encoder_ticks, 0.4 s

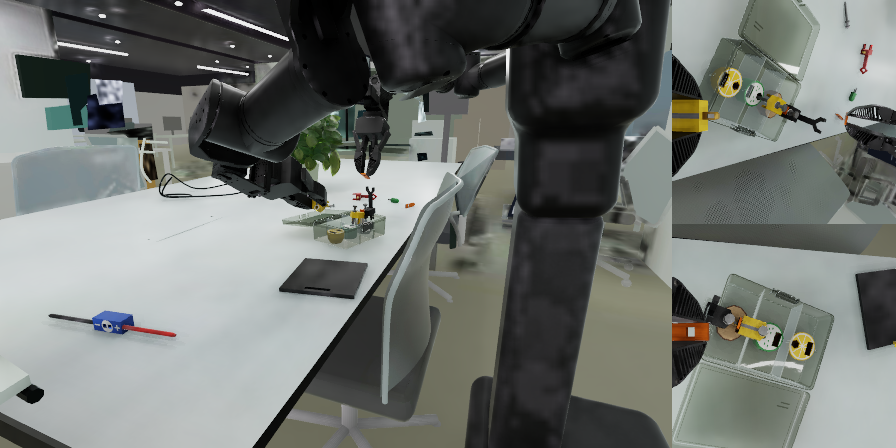R joints -82 -57 79 -124 -40 60 51, 405 -117 159, 0 42 -91, 100 -2 0, 14. L joints -76 61 -92 -88 58 10 -67, 422 153 131, -21 -84 -50, -95 6 30, 24. Camera 89 833 297, 38 -89 -28, -92 -39 -1
1114,1399,2950,634,1598,2725,2634,14,1188,2736,1001,1043,2709,2164,1285,24

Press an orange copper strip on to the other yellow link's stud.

1169,1449,2903,680,1547,2677,2572,0,1163,2748,989,999,2641,2194,1334,12
